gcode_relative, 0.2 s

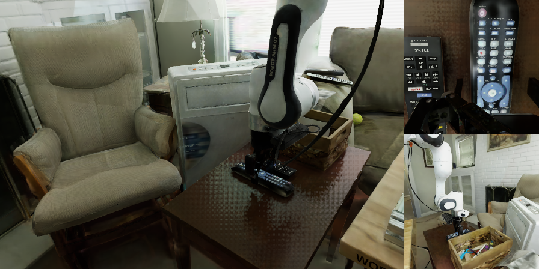R 419 92 20, -6 5 -100, -1 100 5, 76. Camera 38 683 541, 65 -60 -46, -70 -72 -6

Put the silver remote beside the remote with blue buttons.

G91 G1 X-0.1 Y-0.5 Z13.0 A0.0 B-0.6 C0.3 S75.9
